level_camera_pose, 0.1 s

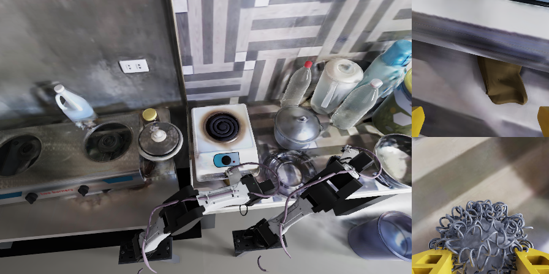R 596 944 428, 34 75 57, 87 -1 -50, 38. L 87 910 306, -24 84 49, 93 6 35, 93. Camera 978, -2 85 53, 100 3 0
R649736357534575557587499450038 L522728327476584549593506535093

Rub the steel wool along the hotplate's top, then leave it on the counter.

R650739358532575557587501450028 L526729327476586545589501546094
